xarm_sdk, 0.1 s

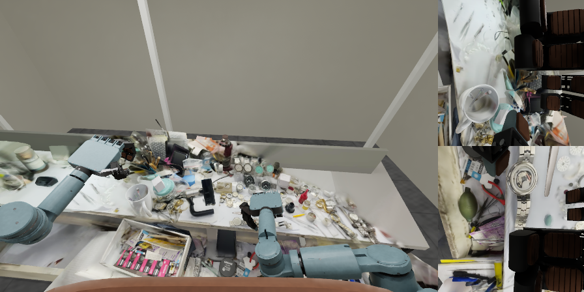R 431 -159 26, -35 -14 -93, -79 57 21, 103, tips -75 -56 119, -104 -171 114, -82 -185 110, -14 -82 62, 5 -92 53. L 508 330 251, 25 3 -97, 96 11 25, 36, tips -73 78 104, -75 122 111, -53 135 111, -12 83 62, 8 92 53. Base. Camera 57 0 698, 78 1 -63, 1 -100 -1
right.set_servo_cartesian([431.2, -158.8, 25.8, 167.4, -18.1, -121.8])
right.set_gripper_position(603)
right.move_thumb(-75.5, -55.9, 119.1)
right.move_index(-104.4, -170.5, 114.4)
right.move_middle(-81.6, -185.5, 109.6)
right.move_ring(-14.1, -81.6, 61.8)
right.move_little(5.4, -91.8, 52.6)
left.set_servo_cartesian([508.3, 330.2, 250.8, 165.4, 0.1, 96.7])
left.set_gripper_position(208)
left.move_thumb(-72.8, 78.0, 104.4)
left.move_index(-74.8, 121.6, 110.8)
left.move_middle(-52.9, 135.4, 110.8)
left.move_ring(-12.1, 82.7, 61.7)
left.move_little(8.3, 91.6, 52.7)
base.move(0.0, 0.0, 0.0)

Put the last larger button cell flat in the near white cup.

right.set_servo_cartesian([427.4, -159.5, 24.9, 167.1, -18.1, -121.7])
right.set_gripper_position(611)
right.move_thumb(-75.4, -56.4, 118.8)
right.move_index(-105.6, -172.6, 113.6)
right.move_ring(-14.1, -81.4, 61.5)
right.move_little(5.4, -91.8, 52.7)
left.set_servo_cartesian([508.2, 330.4, 251.0, 165.4, 0.1, 96.8])
left.set_gripper_position(210)
left.move_thumb(-72.5, 78.2, 104.2)
left.move_index(-74.5, 121.0, 110.6)
left.move_middle(-52.5, 134.5, 110.6)
left.move_ring(-12.1, 82.9, 62.0)
